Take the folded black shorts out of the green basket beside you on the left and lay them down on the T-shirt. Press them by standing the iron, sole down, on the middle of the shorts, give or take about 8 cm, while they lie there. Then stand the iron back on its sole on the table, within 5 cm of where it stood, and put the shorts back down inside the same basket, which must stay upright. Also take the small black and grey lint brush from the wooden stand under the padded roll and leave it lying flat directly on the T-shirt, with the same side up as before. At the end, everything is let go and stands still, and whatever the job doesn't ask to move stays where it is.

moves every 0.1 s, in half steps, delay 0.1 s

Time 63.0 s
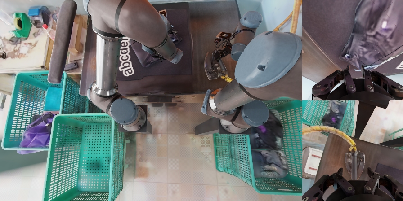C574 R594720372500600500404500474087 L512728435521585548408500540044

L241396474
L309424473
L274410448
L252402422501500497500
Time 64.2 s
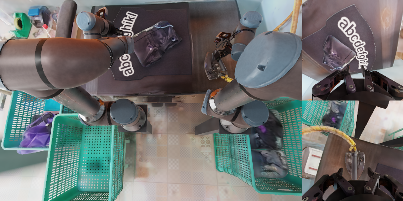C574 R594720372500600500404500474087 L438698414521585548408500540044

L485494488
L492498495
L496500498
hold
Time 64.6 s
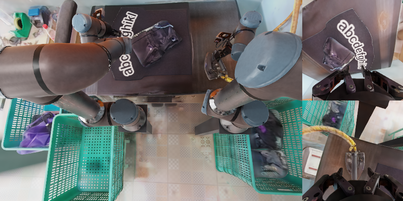C574 R594720372500600500404500474087 L436697412521585549408500540044

hold
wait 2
R500512500500500500493
R500524500500500500493
R498536501500498500493
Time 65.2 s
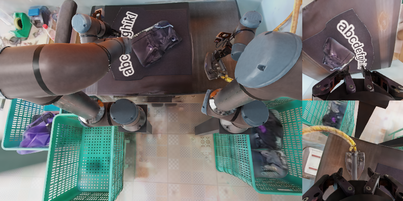C574 R594720373500600500404500474087 L436697412521585549408500540044

R500544500500498500479
R500548500500498500484
R499548498500498500486
R499550498500498500486
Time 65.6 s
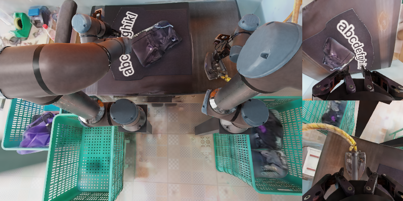C574 R594725373500600500404500473076 L436697412521585549408500540044

R499548498500498500495
R499550498500498500489
R499550498500500500489
R499550498500500500489
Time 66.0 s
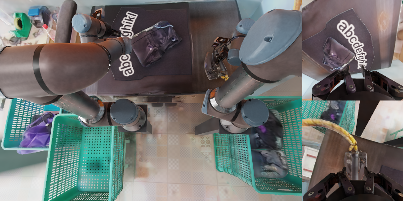C574 R594731373500600500404500473066 L436697412521585549408500540044

R499538498
R500526500
R498514501500500500460
R498508501500500500460
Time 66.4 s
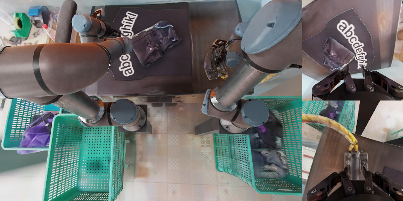C574 R594735373500600500404500473055 L436697412521585549408500540044

R499504498500500500460
hold
R499502498500500500460
R499500498499500498470
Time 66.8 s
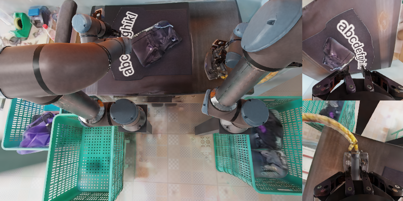C574 R594736373500600501404500473030 L436697412521585549408500540044

R498494494499500498470
R498494497500500500470
R498494497
R500494500
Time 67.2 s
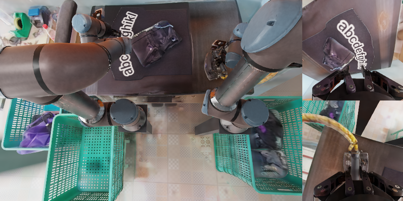C574 R593736372500600500404500473030 L436697412521585549408500540044

R501496502
R501496502
R501496502
hold
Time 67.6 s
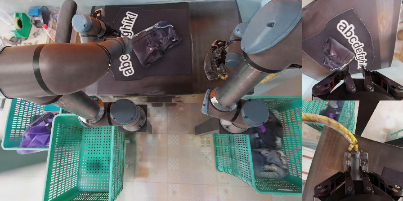C574 R593736372500600500404500473030 L436697412521585549408500540044

R501486502
R501476502
R501466502
R501458502
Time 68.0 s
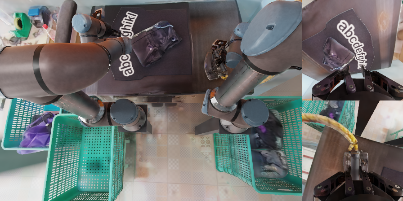C574 R593734372500600500404500473030 L436697412521585549408500540044

R501462502
R501460502
R501460502
R502456503
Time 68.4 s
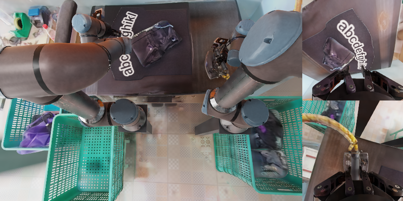C574 R593730372500600500404500473030 L436697412521585549408500540044

R502454503
R500462504
R499472503
R499482503
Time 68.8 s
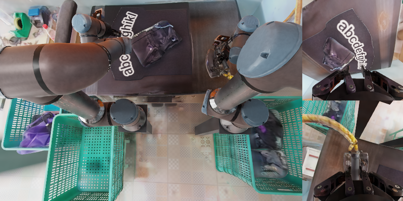C574 R593725372500600500404500473030 L436697412521585549408500540044

R499490503
R499496503
hold
hold
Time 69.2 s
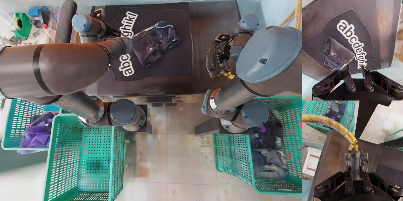C574 R593723372500600500404500473030 L436697412521585549408500540044

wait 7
R495498508
R483492532
R460484571
R426476614502500503490
R384472656
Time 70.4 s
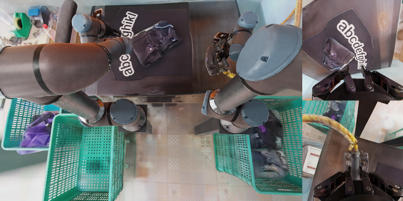C574 R592722376500600500404500473030 L436697412521585549408500540044

R334470685504500507490
R356478650503500505490
R314480658503500508490
R272486656503500508490
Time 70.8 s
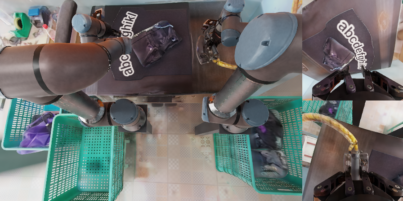C574 R576719395498600502404499473030 L436697412521585549408500540044

R309490621502500506490
R261494620500500507490
R227500604500500507490
R275502578500500507490
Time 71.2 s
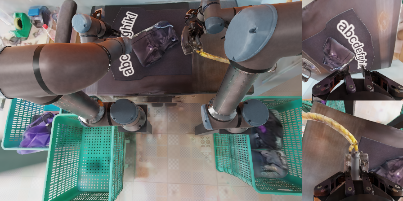C574 R552718412495600503404496473030 L436697412521585549408500540044

R242508564498500508490
R233512543498500508490
R287510528497500507490
R283512514497498507490
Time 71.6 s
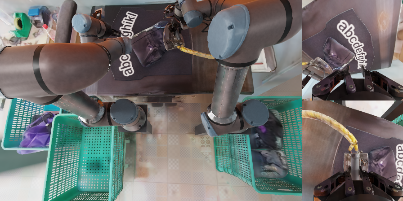C574 R522718421492600502404493473030 L436697412521585549408500540044

R309514502
R340512496
R386508493
R430504495
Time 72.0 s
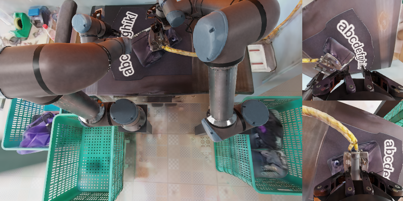C574 R499720422490600501404491472030 L436697412521585549408500540044

R462502496
R482500497
R491500497
R494500499
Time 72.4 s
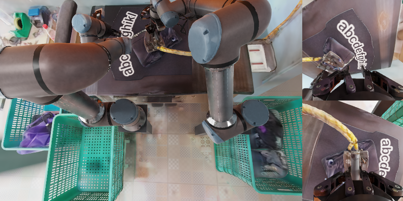C574 R492721422490599501404491472030 L436697412521585549408500540044

hold
hold
hold
R502504499
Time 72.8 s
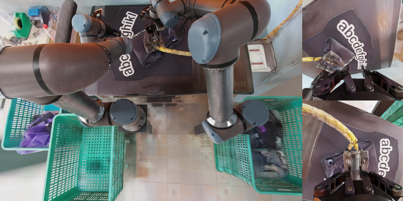C574 R492721422490599501404491472030 L436697412521585549408500540044

R502508499
R502512499
R502514499
R502516499
R502516499
R502516499
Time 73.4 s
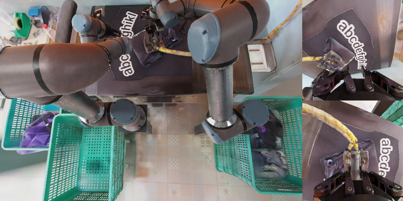C574 R492722422490599501404490472030 L436697412521585549408500540044

R502514499
R503514498
R503514498
R503514498
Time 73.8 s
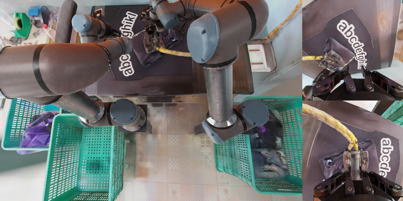C574 R492723422490599501404490472030 L436697412521585549408500540044

R503514498
R503512498
R503512498
R503512498
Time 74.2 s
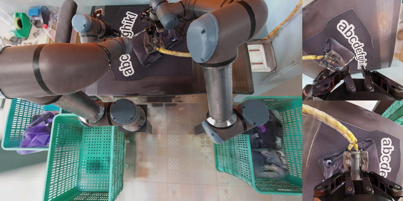C574 R492724422490599501404490472030 L436697412521585549408500540044

R503514498
R503514498
R503514498
R503516498
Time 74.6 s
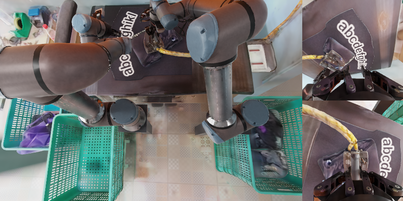C574 R491725422489599502404490472030 L436697412521585549408500540044

R503514498
R505512497
R504510495
R504508495497500499530
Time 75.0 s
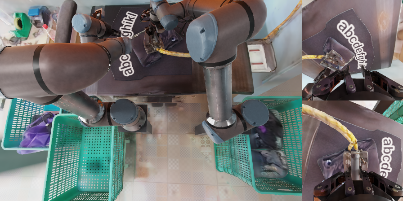C574 R491725422489599502404490472030 L436697412521585549408500540044

R504508495497500499530
R504508495497500499530
R505508497499500498530
R504506500500500500527
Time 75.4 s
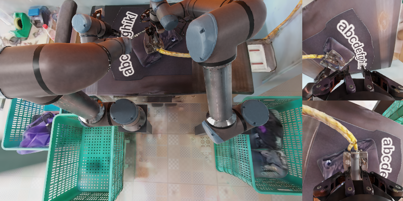C574 R491726422489599501404490472040 L436697412521585549408500540044

R504504500500500500511
hold
hold
hold
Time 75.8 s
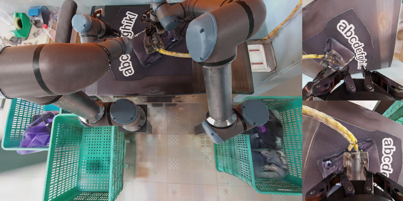C574 R492727421489599501404490472060 L436697412521585549408500540044

hold
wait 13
R500498500500500500460
R500498500500500500460
R500500500500500500460
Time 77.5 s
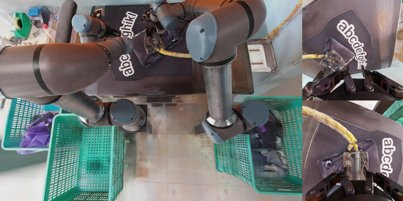C574 R492726421489599501404490472059 L436697412521585549408500540044

hold
R500500500500500500460
R500500500500500500466
R500500500500500500469
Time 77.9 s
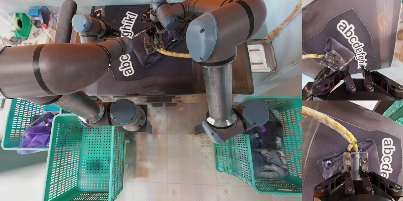C574 R492726421489599501405490472031 L436697412521585549408500540044

R500500500500500500469
R500500500500500500469
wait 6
R500488500
R500476500
R500466500
R499456503
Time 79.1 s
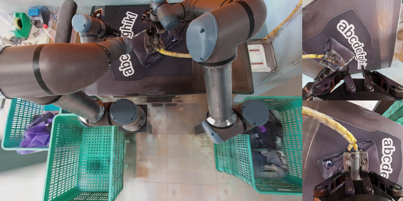C574 R492726421490599500404490472031 L436697412521585549408500540044

R498450504
R499448506
R498458504
R498470504
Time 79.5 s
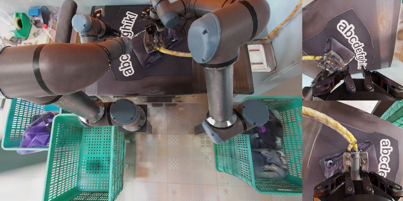C574 R492721421490599500404490472031 L436697412521585549408500540044

R498480504
R498486504
R498490504
R498490504
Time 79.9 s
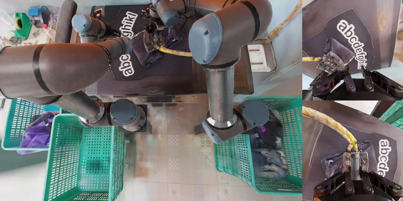C574 R492719421490599500404490472031 L436697412521585549408500540044

R498492504
R499494503
hold
hold
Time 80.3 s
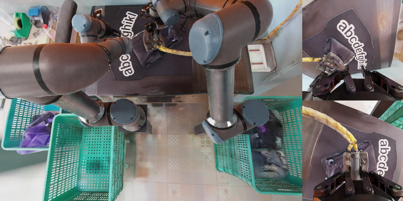C574 R492718421489599501404490472031 L436697412521585549408500540044

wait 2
R516502502
R555502505501500497490
R618504505
R688506500501502494490
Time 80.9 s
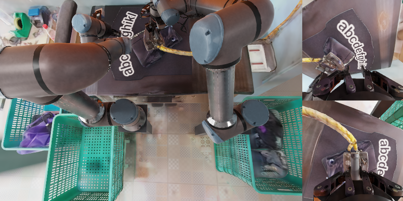C574 R494718422489599501405490472031 L436697412521585549408500540044

R757508485503502493490
R718506484503502493490
R752510459502500492490
R777514429502500492490
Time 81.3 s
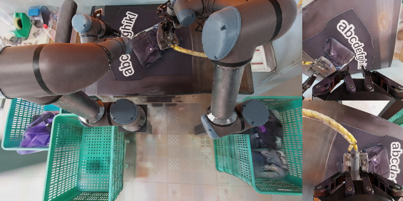C574 R519718422492600502404493473031 L436697412521585549408500540044

R727514435500500493490
R751520403500500493490
R756524369497500492490
R703522386498500494490
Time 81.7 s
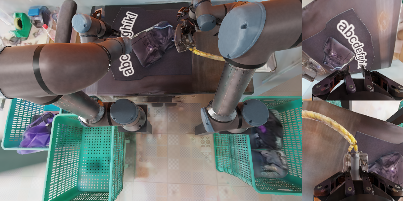C574 R548719414495600503404496473031 L436697412521585549408500540044

R707528355497500492490
R692532333496500493490
R647528363497500495490
R638532349495500496490
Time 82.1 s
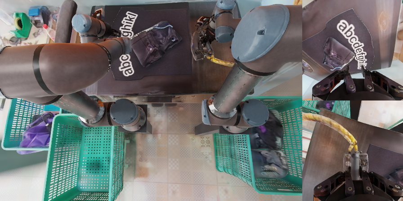C574 R574722398498600502404498472031 L436697412521585549408500540044

R615532350
R598532356495500496490
R573528381
R546520416
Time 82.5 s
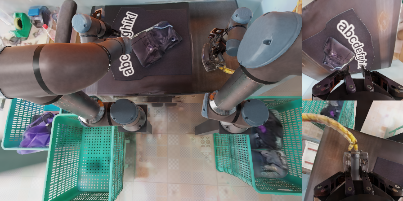C574 R589725381499600501404499472031 L436697412521585549408500540044

R526514448
R512508471
R506506484
R503504491
